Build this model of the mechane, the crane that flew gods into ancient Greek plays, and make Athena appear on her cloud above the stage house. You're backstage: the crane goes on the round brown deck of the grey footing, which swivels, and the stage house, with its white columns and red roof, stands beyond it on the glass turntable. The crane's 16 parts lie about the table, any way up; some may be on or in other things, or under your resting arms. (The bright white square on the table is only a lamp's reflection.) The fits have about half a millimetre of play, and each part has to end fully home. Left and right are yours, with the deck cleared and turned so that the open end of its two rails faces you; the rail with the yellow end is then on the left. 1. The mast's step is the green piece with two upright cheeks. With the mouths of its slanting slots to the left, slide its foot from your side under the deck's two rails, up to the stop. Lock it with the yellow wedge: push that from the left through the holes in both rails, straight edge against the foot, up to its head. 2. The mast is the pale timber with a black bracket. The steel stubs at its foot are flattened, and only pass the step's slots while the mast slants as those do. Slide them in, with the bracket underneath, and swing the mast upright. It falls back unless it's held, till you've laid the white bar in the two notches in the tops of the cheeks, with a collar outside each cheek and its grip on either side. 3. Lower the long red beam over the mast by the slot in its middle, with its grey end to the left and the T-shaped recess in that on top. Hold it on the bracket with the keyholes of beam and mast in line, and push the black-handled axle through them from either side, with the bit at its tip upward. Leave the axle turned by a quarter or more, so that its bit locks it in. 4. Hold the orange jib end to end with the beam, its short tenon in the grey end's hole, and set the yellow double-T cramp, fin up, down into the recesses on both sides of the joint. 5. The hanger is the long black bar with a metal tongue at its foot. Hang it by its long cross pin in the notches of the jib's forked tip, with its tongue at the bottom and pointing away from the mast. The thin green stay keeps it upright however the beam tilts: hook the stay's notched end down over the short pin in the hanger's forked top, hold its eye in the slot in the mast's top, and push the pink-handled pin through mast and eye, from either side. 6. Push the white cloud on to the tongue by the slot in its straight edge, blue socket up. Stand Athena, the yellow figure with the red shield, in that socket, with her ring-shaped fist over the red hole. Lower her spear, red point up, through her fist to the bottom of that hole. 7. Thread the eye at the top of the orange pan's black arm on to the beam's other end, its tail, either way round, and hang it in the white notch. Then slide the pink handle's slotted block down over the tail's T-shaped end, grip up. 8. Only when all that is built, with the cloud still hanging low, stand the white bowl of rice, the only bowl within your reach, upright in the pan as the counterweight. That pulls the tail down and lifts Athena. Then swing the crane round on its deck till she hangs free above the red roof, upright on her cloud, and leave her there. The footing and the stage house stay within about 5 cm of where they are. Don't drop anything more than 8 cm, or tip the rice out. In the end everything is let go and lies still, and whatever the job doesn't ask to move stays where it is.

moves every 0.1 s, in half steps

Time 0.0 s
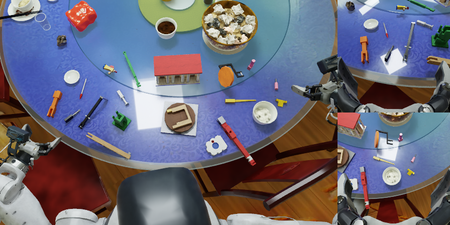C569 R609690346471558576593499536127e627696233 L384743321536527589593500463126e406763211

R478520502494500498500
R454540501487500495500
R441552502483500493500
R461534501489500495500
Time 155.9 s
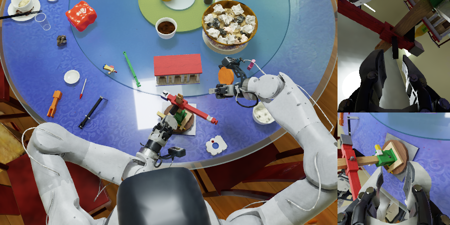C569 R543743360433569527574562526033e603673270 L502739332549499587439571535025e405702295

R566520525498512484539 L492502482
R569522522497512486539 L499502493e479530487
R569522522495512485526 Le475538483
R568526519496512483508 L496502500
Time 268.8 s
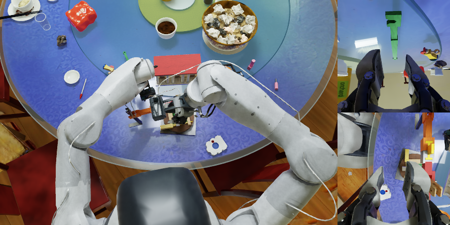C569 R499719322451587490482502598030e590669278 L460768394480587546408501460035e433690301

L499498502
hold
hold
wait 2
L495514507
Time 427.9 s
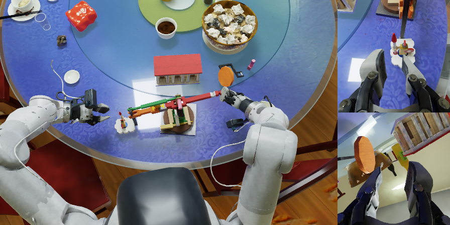C569 R558755367449548571417452473037e562662282 L441751339586548515517499401024e396663277

R538512544512494487500e550524514
R539508546511494489500e569522507 Le512496507
R535498547513498495500 Le514496508
R524500536509498495500
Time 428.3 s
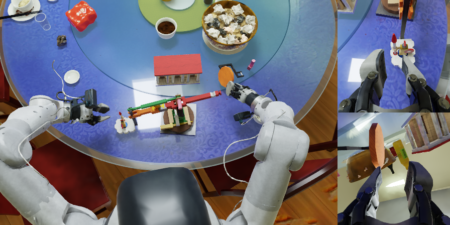C569 R565756375450547573415460467037e571666285 L441751339586548515517499401024e397662277

R516504519e543510496
R515502515e555508488
R513490521
R513490521
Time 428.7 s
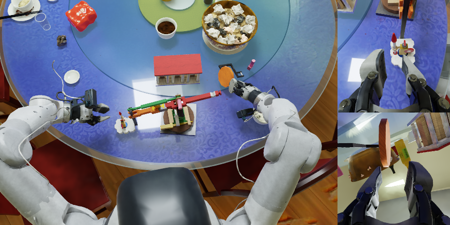C569 R568757378450547573414461466037e579668284 L441751339586548515517499401024e398662278

R511496515e538510492
R511500511e547510487
R507490514
R507492514 Le512496507
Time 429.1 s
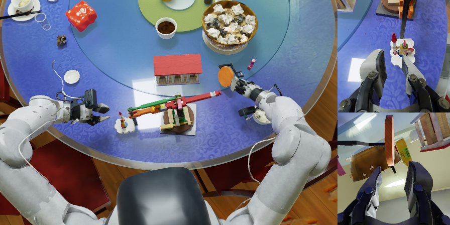C569 R570757380450547573414461466037e584670282 L441751339587548515517499402024e398662278

R510496513 Le512496507
R508500507e530510491
R504498506e528508490
R500492504
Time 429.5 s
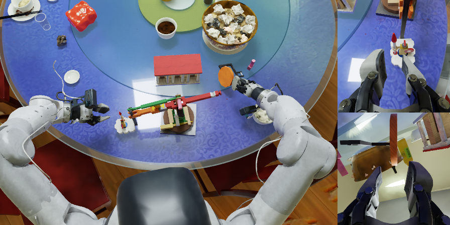C569 R571757381450547573414461466037e588671282 L441751339586548515517499401024e399662278

R498494504
R501496503
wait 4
R493506517
R485512526
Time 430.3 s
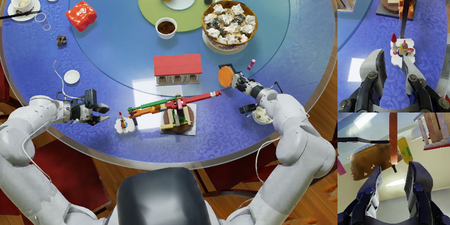C569 R571757383450546573414461466037e588672282 L441751339586548515517499401024e399662278

R481516525499498497500
R487512516e508518506
R490510513e514516503
R490508513
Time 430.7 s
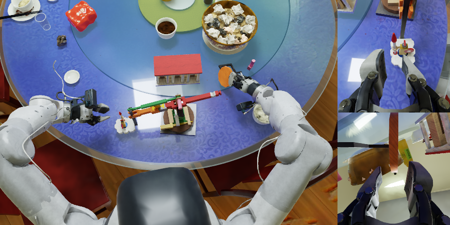C569 R568760387450547573414462466037e588675284 L441751339586548515517499401024e399662278

R489508511
R492508510
R491510511
R491510511
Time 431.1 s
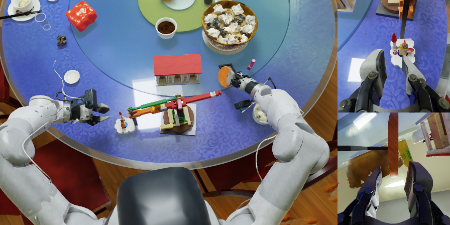C569 R567761389450547573414462466037e588677285 L441751339586548515517499401024e399662278

R492508510e507514505
R494504504500498500464e508508501
R497502501499500502464
R500502500500500500477
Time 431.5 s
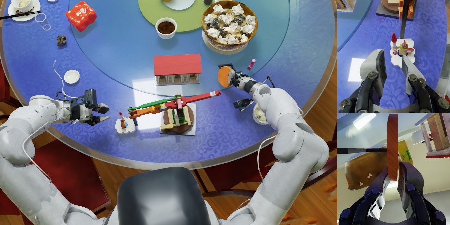C569 R566761390450547573414461466012e588678286 L441751339586548515517499401024e400661278

R500502500500500500490
R500502500500500500490
R500502500500500500490
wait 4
R500480500 L519460508495492502500
R500456500 L537420515491482505500
R499438502 L550398516491482505500
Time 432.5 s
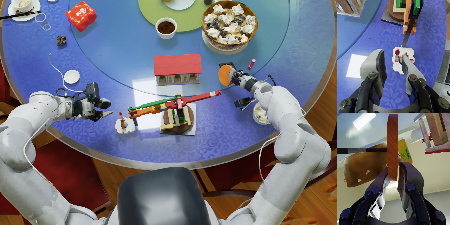C569 R566757390450547572414461466012e589676284 L446741341584550520526495404024e405653274

R499438502 L547402513490482504500
R494426508495508511490 L544404514491482505527e565432451
R491410516488518523490 L542404513491482507527e572438450
R486400518488520530490 L545402512491482507517
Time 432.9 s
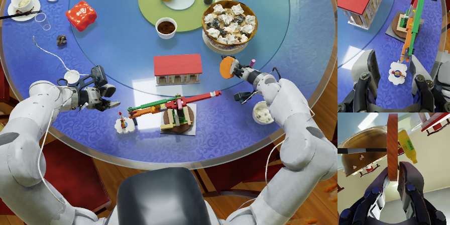C569 R566742392451547574417450476012e590670279 L455721345579555528541488409050e418640265

R487402516488518530490 L544402514491482507500
R487404516487518527490 L542404513491482507500e460476428
R489402517489520528490 L555386514488480502500e486476434
R486404514489520528490 L564372513490480503500e536470443
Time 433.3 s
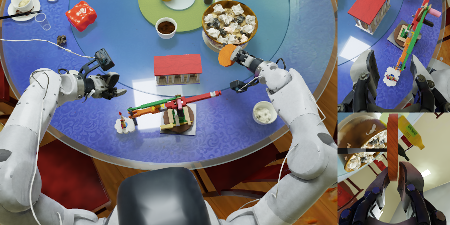C569 R563724395453545576427432495012e591665274 L462704348572560535555482418051e421635255

R487412510486520529490 L562376512490480504500e556474454
R488416508488520530490 L555386514491482507500
R490422504489518528490 L550396516493484508500
R488430497487518527490 L549400518493482508500e493498491
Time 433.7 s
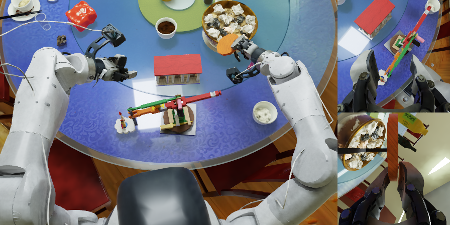C569 R561710396455544578444419514012e592662270 L472683352562567540568478430051e430631249

R489432495487520527490 L550398516493482506500e488502502
R489444495490516524490 L552402510496488500500
R489454495492514520490 L541422510495488502500
R492460494492514520490 L534434512495488502500
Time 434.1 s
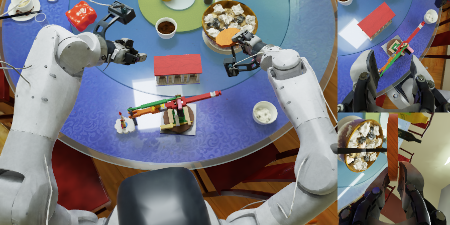C569 R560700395458544579461412528012e592659267 L480666354556571543576476440051e431631251

R489454491490516524490 L522460509
R486454488487518527490 L509486504
R477458486486516529490
R474466485485514531490
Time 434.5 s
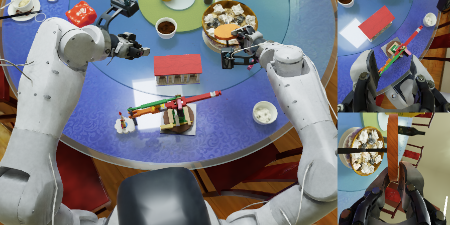C569 R557692393459544580484410541012e592658264 L482662355555571544577477441051e433632252

R472476484485514531490
R470478483487514531490
R468480483487512531490
R468482483485512531490
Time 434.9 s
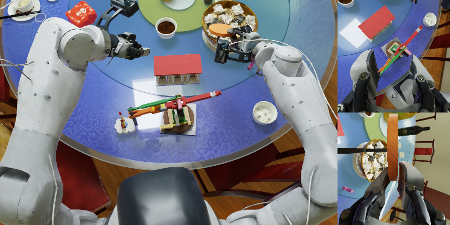C569 R551689390458543580510415551012e593657262 L482662355555571544577477441051e433632252

R468482483485514531490
R468480483487514531490
R468480483487512531490
R468480483487512531490
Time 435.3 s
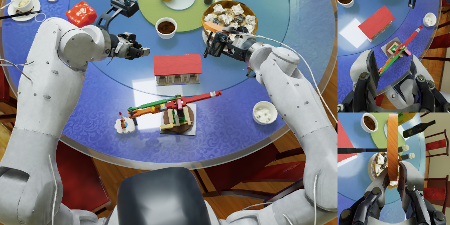C569 R545686387457541580536426557012e594657260 L482662355555571544577477441051e432632252

R467480485487514531490
R468480483485514531490
R468482483485512531490
R468480483487512531490
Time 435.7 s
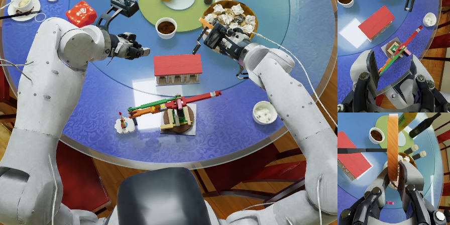C569 R539682384456540580558444559012e594656259 L482662355555571544577477441051e432632252

R470482483487514531490
R468480483485514531490
R468480483485512531490
R468480483488512530490
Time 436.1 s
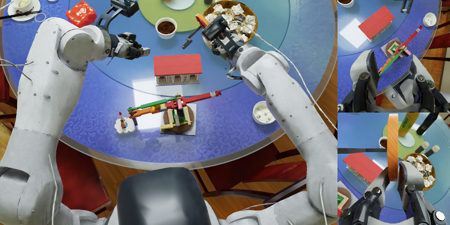C569 R534679382456538581575466557012e595656258 L482662355555571544577477441051e432632252

R468482483487514531490
R466482482485514531490
R468480483485512531490
R468480483487512531490
